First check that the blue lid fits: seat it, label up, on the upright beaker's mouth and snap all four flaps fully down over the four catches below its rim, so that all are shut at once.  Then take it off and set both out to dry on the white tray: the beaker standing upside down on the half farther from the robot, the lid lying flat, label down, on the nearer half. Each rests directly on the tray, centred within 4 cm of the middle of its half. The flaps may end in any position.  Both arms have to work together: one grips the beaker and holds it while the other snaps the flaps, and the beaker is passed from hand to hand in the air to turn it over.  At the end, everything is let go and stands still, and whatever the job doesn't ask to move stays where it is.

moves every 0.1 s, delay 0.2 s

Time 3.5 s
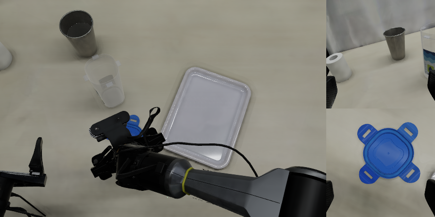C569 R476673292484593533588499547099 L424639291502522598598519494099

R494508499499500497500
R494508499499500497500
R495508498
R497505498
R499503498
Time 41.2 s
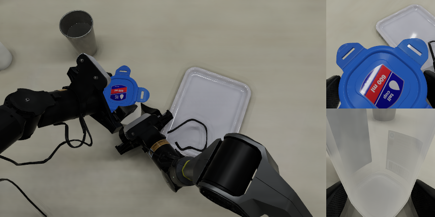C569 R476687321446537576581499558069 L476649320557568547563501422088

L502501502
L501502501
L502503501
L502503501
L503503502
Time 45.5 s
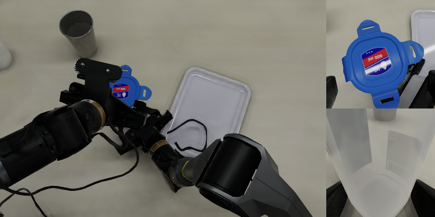C569 R476687321446537576581498559069 L474641313514582555597499475099

L500495500500491501500
L500496502501496501500
L501496503
L502496504
L502496504
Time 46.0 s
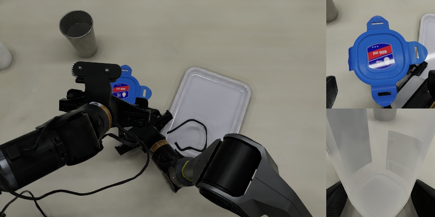C569 R476687321446537576581498559069 L474640311507583555599499488099

L501496504
L501497503
L501499501
L501500501
L500500500
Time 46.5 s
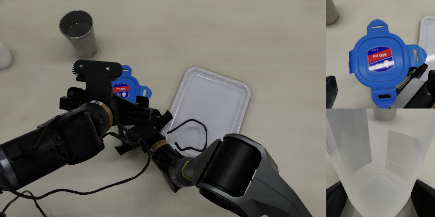C569 R476687321446537576581498559069 L474640312507583556599500487099

hold
hold
L501509512500498500500
L501517523500496500500
L502520527500495500500
L503521520501497499500
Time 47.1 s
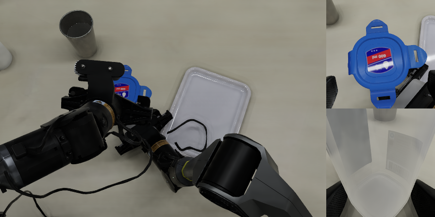C569 R476687321446537576581498559069 L474642314504583556599502489099

L503520511
L502519505
L500516501
L499515498
L499515496
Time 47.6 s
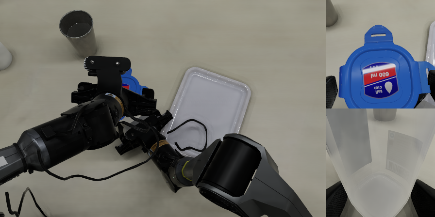C569 R476687321446537576581499558069 L476649320503582557600502492099

L498515495
L498515495
L498516494
L497518493
L498517493
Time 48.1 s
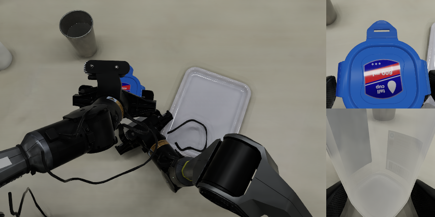C569 R476687321446537576582499558069 L475652320504581558600500493099

L500511495
L501507496
L500506496
L500505496
L500505497
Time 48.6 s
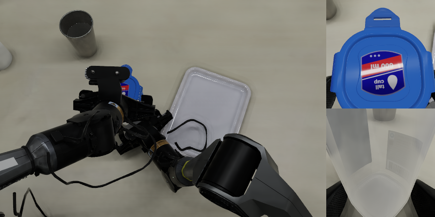C569 R476687321446537576581498558069 L474655319502582557600502493099

L500505497
L500504497
L500502498
hold
hold
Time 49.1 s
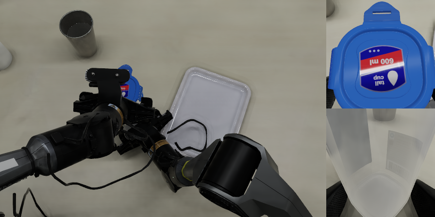C569 R476687321446537576581498558069 L474656318503582557600501492099

hold
L500500500500500500495
L500500500500500500495
L500499500500500500492
L500499500500500500492
L500500500500500500492
L500500500500500500492
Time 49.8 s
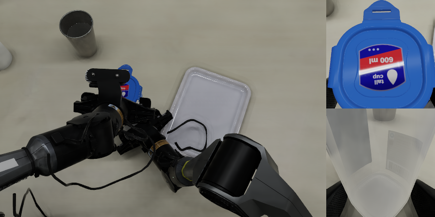C569 R476687321446537576581498558069 L474656318503582557600501492088

L500500500500500500492
L500500500500500500492
L500500500500500500495
L500500500500500500506
hold
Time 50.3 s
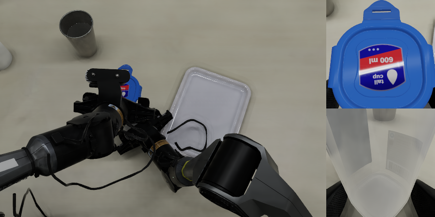C569 R476687321446537576581498558069 L475656318503582557600501492085

hold
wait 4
L500500500500500500514
L500500500500500500514
L500500500500500500509
hold
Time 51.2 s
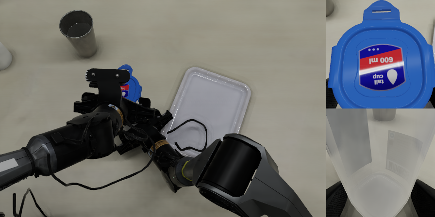C569 R476687321446537576581498558069 L475656318503582557600501492098

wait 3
L500485496
L499471491500501500500
L499463489
L498469490500508499500
L498479491500515500500
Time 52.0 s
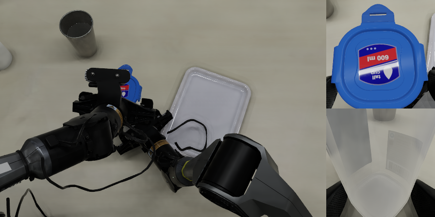C569 R476687321446537576581498558069 L475649315505582557599501489099

R504496497500492500490 L499485491500520500500
R508492494500484500490 L499489491500522499500
R510492491499478500490 L499490491499522499500
R510491489500476500490 L500490491500523499500
R508491488500475501490 L501489491500523498500
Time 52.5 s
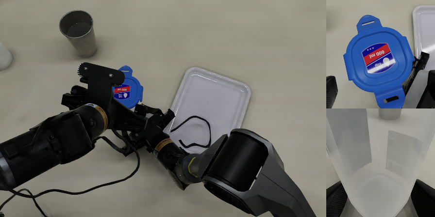C569 R479687319438538568573498568069 L474644312518583553594502465099

R507492487501474502490 L501489490500523498500
R507495487501474502490 L501488491500523498500
R508496486501474502490 L501488491501523498500
R508501485500474501490 L501488490501523498500
R508504486500475501490 L501488489500522499500
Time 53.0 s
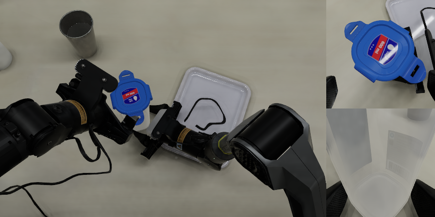C569 R483686316418538543547500589069 L474640308535583543577500437099

R504504490500481501490 L501490492500516499500
R501503494500489501490 L505492498500510498500
R499501497500495500490 L507494503500506497500
R498500499 L509496505500504498500
L509499506500504498500
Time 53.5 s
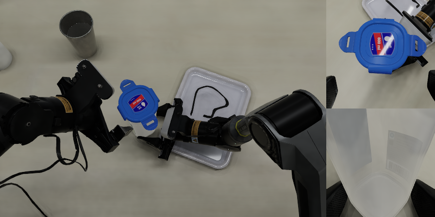C569 R485687312410537524526501596069 L474639306544583534562500421099

L509500506499503499500
L510499506500503498500
L508498506
L505497505
L504495505
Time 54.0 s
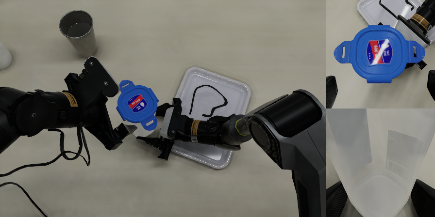C569 R485686312410536523525501597069 L476640307546583531557499418099

L503495505
L503495505
L503495505
L503496504
L502498503
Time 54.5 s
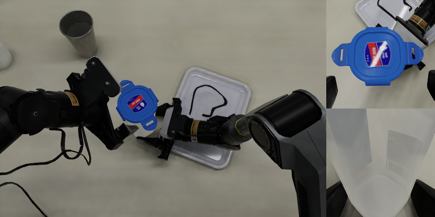C569 R485686312410537523525501597069 L477639307547583531557499418099

hold
hold
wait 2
L509508508500502501500
L517516516499504501500
L521520520500504500500
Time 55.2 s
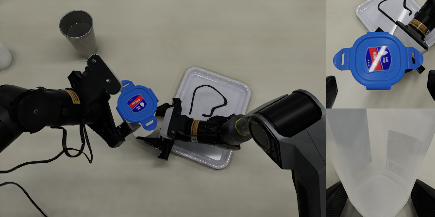C569 R485686312410537523525501597069 L478639308547582532557499418099

L515522512500503500500
L509522504
L504521499
L501517496
L499516494
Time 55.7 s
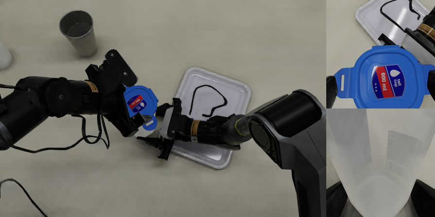C569 R485687312410537523525501597069 L484647315548582531555499417099

L497518492
L495521491498502502500
L493523490497502503500
L492525488497502504500
L491527487496502504500
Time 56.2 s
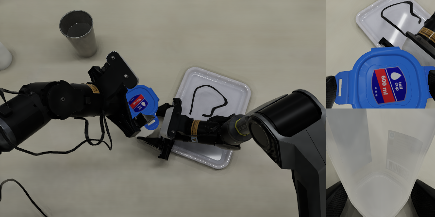C569 R485687312410537523525501597069 L485648315551579534556499417099

L490529487496502505500
L490529487495503506500
L490528486495503506500
L489528486495503507500
L489528486494503507500
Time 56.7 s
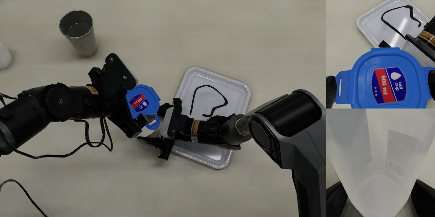C569 R485687312410537523525501597069 L485648315553577535557498418099

L489528486494503507500
L490528486494503507500
L489528486494503507500
L489528486494503507500
L489528486494503507495
L489528486494503507495
L489528487494503507492
L489528487495503507492
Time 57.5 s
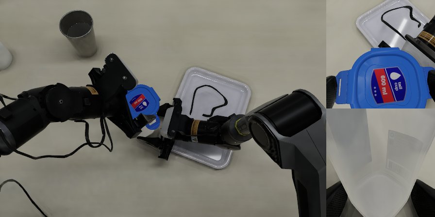C569 R485687312410537523525501597069 L486648315553577535557498418095

L488528488495503508492
L488528489495503508492
L488528488495503508492
L488528487495504508492
L488528488495504508495
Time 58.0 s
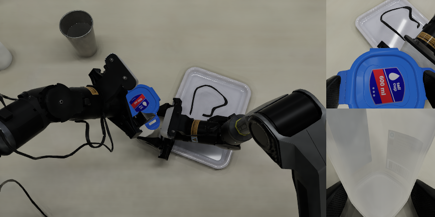C569 R485687312410537523525501597069 L486648315553577535557497418087

L488528488495504508495
L488528488495504508506
L488528488495504508500
L488528488495504508500
L488528488495504508500
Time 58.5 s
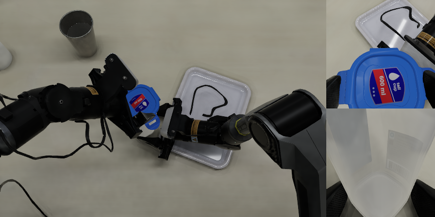C569 R485687312410537523525501597069 L486648315553577535557497418087

L488528488495504508500
L488528488495504508500
L488528488495504508500
L488528488495504508500
L488528488495504508500
L488528488495504508500
R500500499500500500532 L488528488495504508514
R500500499500500500532 L488528488495504508513
R500500499500500500521 L489528487495504508508
R501502499 L489528487495504508500
R501502499 L489527487495504508500
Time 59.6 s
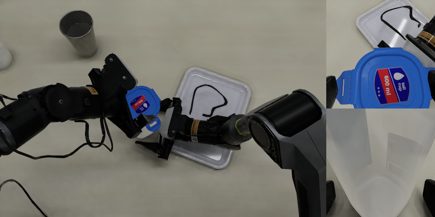C569 R485686312409536523525500597099 L485648315553577535557497418099

R501502499 L489527487495504508500
R501502499 L489527487495504507500
R514495497498505497500 L485517484495504507500
R527488495497509494500 L480508481495504508500
R534484495497511492500 L478501478495504508500
R535485495500512488500 L473498474497504503500
R535486497502514486500 L470495473500503498500
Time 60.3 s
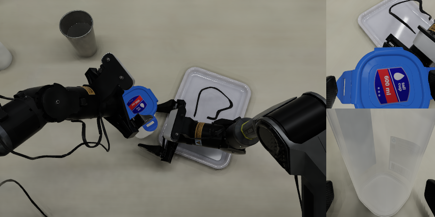C569 R491681309413541528531500595099 L481647313550580533556499417099

R530492496505514483500 L468497471504502493500
R524496495507512481500 L469500470506502489500
R517500496508510480500 L481502476504503492500
R514501498508510480500 L494501484502503495500
R510500503507509479500 L502500489500502497500
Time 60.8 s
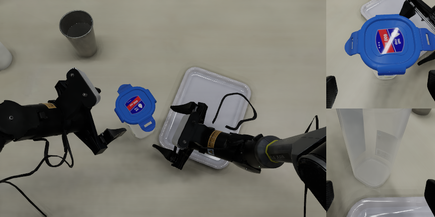C569 R500675307428553544543485589099 L468646306556573539556500417099

R507499506505507478500 L502501491
R505493509501502478500 L502502491
R503487511498497478500 L501502491
R505479511495492479500 L501502492
R508476509493489478500 L501501495
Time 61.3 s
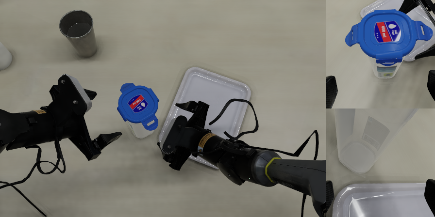C569 R502671310450570551538465586099 L468646305558572538555500417099

R509471509490487480500 L501501498
R511469510490487481500
R506469506488484489500
R502472501486486497500
R499480498487489501500
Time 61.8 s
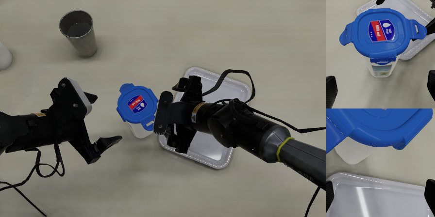C569 R504658314459585533514470594099 L469646304559572537555499416099

R499484498487490506500
R501488498487491509500
R501491499489492509500
R500493499489492510500
R500494499489492510500
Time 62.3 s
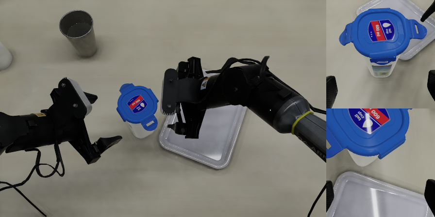C569 R504651314447583515504484599099 L469646304559572537555499416099

R501494499489492510500
R500493498489491512500
R499493499489490513500
R498494500490491513500
R498496499493494508500
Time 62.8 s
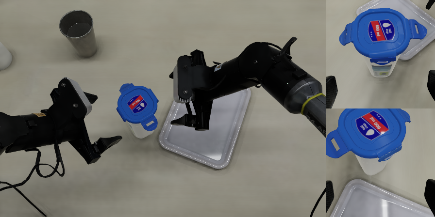C569 R504648315435576502496494600099 L469646304559572537555499416099

R499498499495497505500
R499499499496498502500
R499501499497499501500
R500501500497499501500
R500502499497499501500
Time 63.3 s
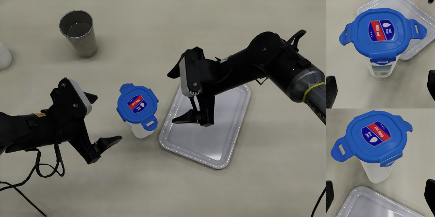C569 R504646315430572496492498600099 L469646304559572537555499416099

hold
hold
hold
hold
hold
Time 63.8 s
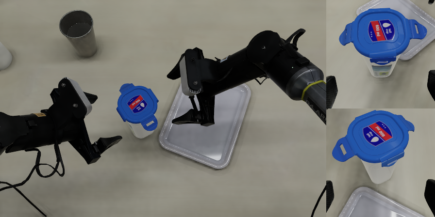C569 R504647315430571494491500600099 L469646304559572537555499416099

hold
R507503504503504494500
R515506507507508489500
R519508510510512485500
R521508511513514483500
R517509509513514482500
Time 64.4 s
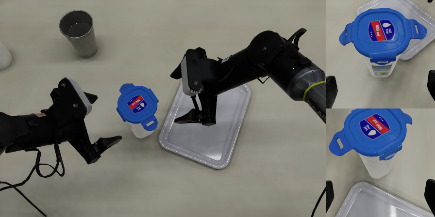C569 R507648316436577500497497600099 L469646304559572537555499416099

R515510508514513483500
R511513508514514484500
R509515509515514485500
R509519510517516490500
R510521511518517495500
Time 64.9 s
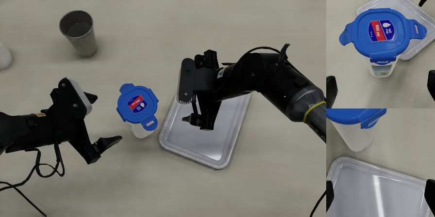C569 R513654319459588522512481598099 L469646304559572537555499416099

R509523510518516504500
R506523508517515510500
R501523504515513516500
R496522500514512521500
R490520494512508522500
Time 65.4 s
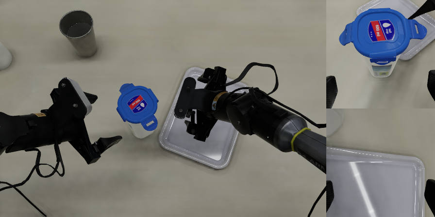C569 R518668321466580549537463585099 L469646304559572537555499416099

R487519489510505523500
R482513484506499523500
R478508480503493523500
R475503478499487521500
R475500477496484519500
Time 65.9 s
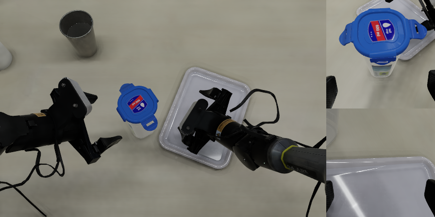C569 R514676317451565558551467580099 L469646304559572537555499416099

R476499479494483518500
R477500480492482517500
R477501483492482516500
R475499488492482517500
R475499491492482517500
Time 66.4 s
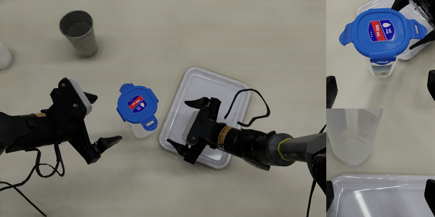C569 R507679311428556541540484590099 L469646304559572537555499416099

R476501492491482518500
R471504494494486515500
R468505496497491512500
R469504497499495509500
R472502497500496508500
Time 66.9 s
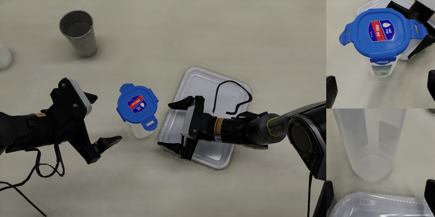C569 R498683312413545523525499597099 L469646304559572537555499416099

R480499497500497506500
R483497497500498505500
R484497497500498505500
R484497496500498505500
R485497496501498505500
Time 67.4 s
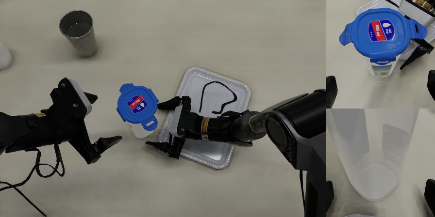C569 R491686313412541521523500597099 L469646304559572537555499416099

R486496496501498505500
R486496496501498505500
R486496496501498505500
R488495496500498505500
R491494495500498504500
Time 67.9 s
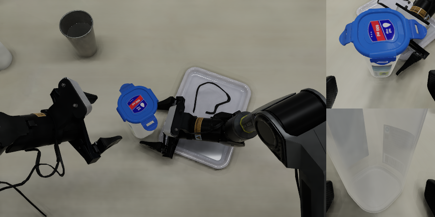C569 R487688313411540522524500597099 L469646304559572537555499416099

R493493495500498504500
R494493495500498504500
R494493495500498504500
R494493495500498504500
R495494495500498503500
